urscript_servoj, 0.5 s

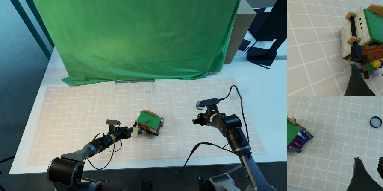R joints 12 62 -63 0 61 0, 270 -238 268, 56 11 -82, 20 -98 0, 26. L joints -17 82 -22 54 -33 -65, 291 127 96, 60 -60 -54, -37 -80 48, 37. Camera -112 33 1027, 56 0 -83, -2 -100 -2
servoj([0.2165, 1.0781, -1.0961, -0.0013, 1.0638, 0.0083]) # right
rq_move(188) # right
servoj([-0.2950, 1.4394, -0.3843, 0.9450, -0.5790, -1.1294]) # left
rq_move(161) # left

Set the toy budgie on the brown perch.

servoj([-0.2562, 1.3291, -0.4845, 0.8831, -0.3057, -1.0249]) # left
rq_move(160) # left
